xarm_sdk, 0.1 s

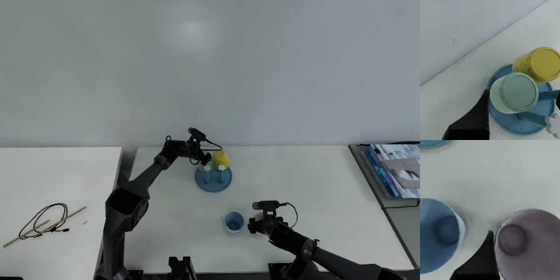R 184 -226 83, 47 0 -88, 0 -100 1, 77. L 471 8 164, 45 -43 -78, -67 -74 3, 83. Camera -100 -2 940, 64 -3 -77, -3 -100 1
right.set_servo_cartesian([183.7, -226.3, 83.4, 179.5, -28.0, 0.5])
right.set_gripper_position(657)
left.set_servo_cartesian([471.0, 8.5, 163.7, 178.1, -38.5, -41.0])
left.set_gripper_position(709)

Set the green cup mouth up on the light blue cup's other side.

right.set_servo_cartesian([187.3, -225.8, 71.1, 179.7, -28.1, 0.3])
right.set_gripper_position(501)
left.set_servo_cartesian([477.7, -1.1, 131.3, 180.5, -38.2, -42.5])
left.set_gripper_position(719)
